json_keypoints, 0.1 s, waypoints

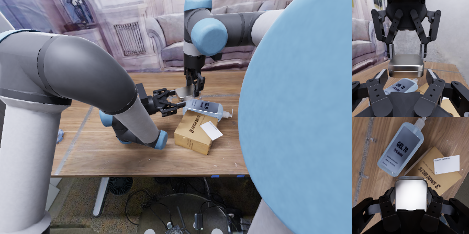R 550 -48 226, -1 0 -100, -94 -34 1, 59. L 530 4 198, 33 -94 0, -94 -33 0, 72. Camera 23 14 633, 68 1 -73, -1 -100 -2
{"right": {"points": [551.0, -48.3, 346.2, 587.5, -34.4, 226.0, 512.9, -61.2, 226.4]}, "left": {"points": [490.8, 117.5, 198.0, 487.3, -10.9, 197.6, 573.7, 19.5, 197.7]}}

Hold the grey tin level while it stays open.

{"right": {"points": [550.8, -48.7, 346.4, 568.5, -41.5, 226.3, 531.4, -54.9, 226.5]}, "left": {"points": [493.6, 109.1, 196.8, 492.5, -18.9, 195.7, 576.3, 11.4, 195.5]}}
